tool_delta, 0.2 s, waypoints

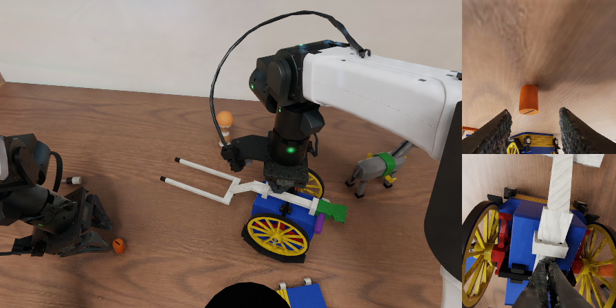R 99 437 348, 0 100 1, 13 -1 99, 0. L -221 521 290, 49 86 12, -19 -3 98, 38. Camera 567, 2 71 70, 100 -3 0

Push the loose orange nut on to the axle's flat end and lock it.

R495490513505497500500 L501492519505500498501
